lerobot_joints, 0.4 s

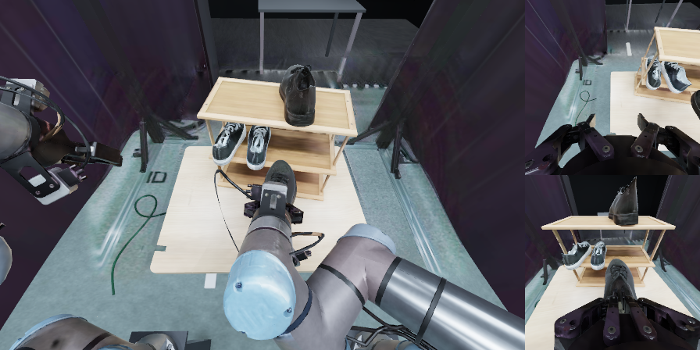R joints 134 -107 131 -149 -128 221, 337 -27 299, 75 -13 -65, -16 -99 0, 9. L joints 71 -127 113 -104 -81 164, 376 361 409, 47 1 -88, -1 -100 -1, 85. Camera 81 10 746, 61 -1 -79, -1 -100 1
{"right_j1.pos": 133.5, "right_j2.pos": -107.0, "right_j3.pos": 130.9, "right_j4.pos": -149.5, "right_j5.pos": -128.1, "right_j6.pos": 220.8, "right_grip.pos": 10, "left_j1.pos": 70.9, "left_j2.pos": -126.6, "left_j3.pos": 113.0, "left_j4.pos": -103.8, "left_j5.pos": -80.7, "left_j6.pos": 164.5, "left_grip.pos": 97}

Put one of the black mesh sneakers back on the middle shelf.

{"right_j1.pos": 132.3, "right_j2.pos": -106.0, "right_j3.pos": 131.0, "right_j4.pos": -151.8, "right_j5.pos": -127.7, "right_j6.pos": 219.7, "right_grip.pos": 56, "left_j1.pos": 70.9, "left_j2.pos": -126.6, "left_j3.pos": 113.0, "left_j4.pos": -103.8, "left_j5.pos": -80.7, "left_j6.pos": 164.5, "left_grip.pos": 97}
